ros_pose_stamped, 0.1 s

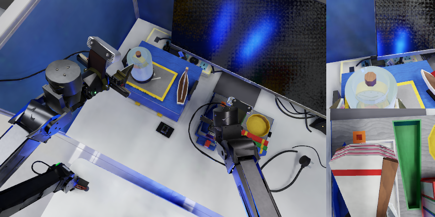R 400 -111 119, 52 -2 -85, -8 -100 -2, 21. L 384 226 310, 90 -22 -37, -24 -97 0, 42. Camera 176 10 828, 25 12 -96, 42 -91 0
right_pose: {position: {x: 0.3999, y: -0.1114, z: 0.1189}, orientation: {x: 0.962, y: -0.039, z: 0.270, w: 0.001}}
right_gripper: {position: 0.0213}
left_pose: {position: {x: 0.3843, y: 0.2263, z: 0.3103}, orientation: {x: 0.823, y: -0.099, z: 0.556, w: 0.067}}
left_gripper: {position: 0.0424}

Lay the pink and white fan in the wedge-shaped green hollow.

right_pose: {position: {x: 0.4187, y: -0.1358, z: 0.1037}, orientation: {x: 0.984, y: -0.025, z: 0.174, w: 0.006}}
right_gripper: {position: 0.0103}
left_pose: {position: {x: 0.3843, y: 0.2263, z: 0.3105}, orientation: {x: 0.822, y: -0.099, z: 0.556, w: 0.067}}
left_gripper: {position: 0.0418}
